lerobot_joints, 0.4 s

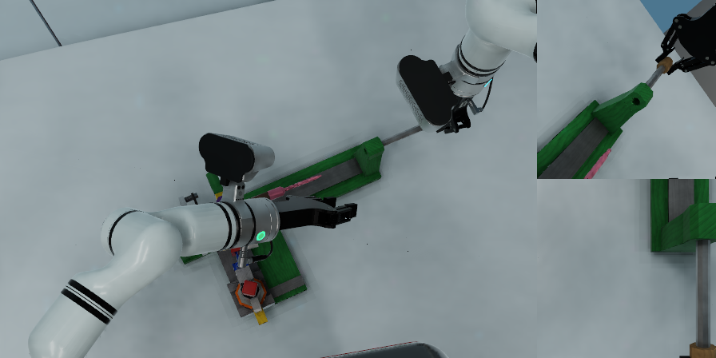R joints 62 84 -148 -33 -83 -67 -272, 400 -302 96, -4 2 -100, 99 15 -3, 19. L joints -36 -110 121 78 103 49 -177, 296 -102 150, 5 -77 -64, -56 -55 62, 32. Camera 112 49 1063, 26 -7 -96, -26 -97 0
{"right_j1.pos": 61.6, "right_j2.pos": 84.1, "right_j3.pos": -147.8, "right_j4.pos": -32.9, "right_j5.pos": -82.8, "right_j6.pos": -66.6, "right_j7.pos": -272.1, "right_grip.pos": 30, "left_j1.pos": -36.4, "left_j2.pos": -110.2, "left_j3.pos": 121.2, "left_j4.pos": 77.6, "left_j5.pos": 103.1, "left_j6.pos": 48.6, "left_j7.pos": -176.9, "left_grip.pos": 52}

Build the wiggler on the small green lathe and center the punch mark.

{"right_j1.pos": 61.9, "right_j2.pos": 84.0, "right_j3.pos": -148.2, "right_j4.pos": -35.0, "right_j5.pos": -83.5, "right_j6.pos": -66.4, "right_j7.pos": -269.6, "right_grip.pos": 0, "left_j1.pos": -36.4, "left_j2.pos": -110.2, "left_j3.pos": 121.2, "left_j4.pos": 77.6, "left_j5.pos": 103.1, "left_j6.pos": 48.6, "left_j7.pos": -176.9, "left_grip.pos": 54}
